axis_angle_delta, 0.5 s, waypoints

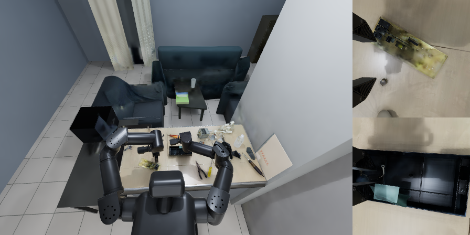R 502 -133 30, 3 -12 -99, 99 13 1, 20. L 406 131 85, 6 11 -99, 97 22 9, 61. Camera -90 -58 1208, 64 2 -77, 2 -100 -1

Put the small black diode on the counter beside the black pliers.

right position: -0.1 0.1 -1.1; rotation: -0.20 -0.97 0.14 0.4; gripper: 0.0
left position: -5.5 -1.1 -0.4; rotation: 0.24 0.16 -0.96 22.2; gripper: 6.2
